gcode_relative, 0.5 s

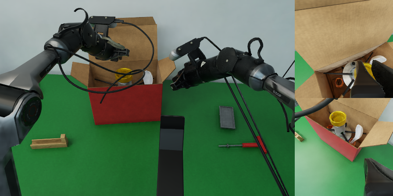R 416 -50 224, 51 51 -69, 71 -70 0, 0. L 507 143 241, 64 -29 -71, -29 -95 12, 21. Camera -196 11 752, 71 3 -70, 5 -100 0

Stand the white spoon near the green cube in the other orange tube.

T2 G91 G1 X7.1 Y44.2 Z11.5 A-13.5 B4.2 C13.9 S21.5
